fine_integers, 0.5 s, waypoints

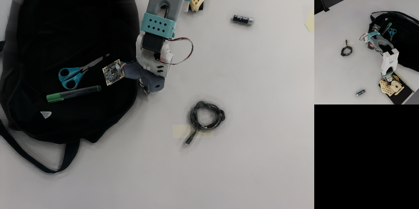R 233 -69 24, 24 -7 -97, 90 40 19, 59. Camera 380 -23 534, -20 -5 -98, -6 100 -4
23283,-6889,2412,15962,24176,1106,5942

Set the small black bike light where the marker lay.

22916,-7158,1673,16035,24252,1061,1430
